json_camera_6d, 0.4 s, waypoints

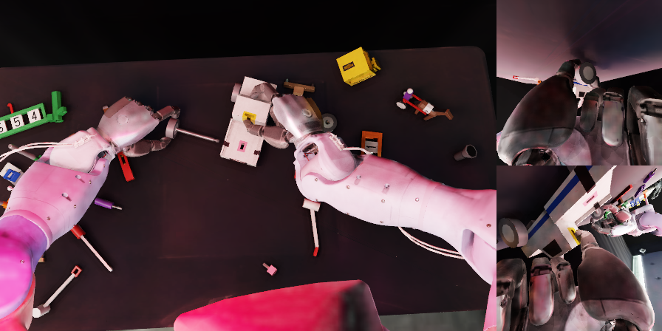R 11 -115 911, -65 -16 74, -28 96 -4, 45, tips -55 -62 201, -52 -118 202, -28 -75 101, -8 -76 93, 11 -84 84. L -175 -84 954, 41 -4 91, 31 -93 -18, 41, tips -51 70 197, -50 123 196, -28 79 96, -7 80 91, 12 87 82. Camera 946, 0 -20 -98
{"right": {"position": [0.011, -0.115, 0.911], "rotation": [0.706, 0.229, 0.670, -0.277, 0.960, -0.037], "gripper": 0.045, "thumb": [-0.055, -0.062, 0.201], "index": [-0.052, -0.118, 0.202], "middle": [-0.028, -0.075, 0.101], "ring": [-0.008, -0.076, 0.093], "little": [0.011, -0.084, 0.084]}, "left": {"position": [-0.175, -0.084, 0.954], "rotation": [-0.858, -0.354, 0.372, 0.305, -0.934, -0.185], "gripper": 0.041, "thumb": [-0.051, 0.070, 0.197], "index": [-0.050, 0.123, 0.196], "middle": [-0.028, 0.079, 0.096], "ring": [-0.007, 0.080, 0.091], "little": [0.012, 0.087, 0.082]}}

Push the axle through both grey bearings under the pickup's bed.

{"right": {"position": [0.012, -0.120, 0.908], "rotation": [0.689, 0.283, 0.667, -0.280, 0.953, -0.115], "gripper": 0.000, "thumb": [-0.055, -0.062, 0.201], "index": [-0.052, -0.118, 0.202], "middle": [-0.028, -0.075, 0.101], "ring": [-0.008, -0.076, 0.093], "little": [0.011, -0.084, 0.084]}, "left": {"position": [-0.175, -0.084, 0.953], "rotation": [-0.858, -0.355, 0.372, 0.306, -0.934, -0.186], "gripper": 0.000, "thumb": [-0.051, 0.070, 0.197], "index": [-0.050, 0.123, 0.196], "middle": [-0.028, 0.079, 0.096], "ring": [-0.007, 0.080, 0.091], "little": [0.012, 0.087, 0.082]}}
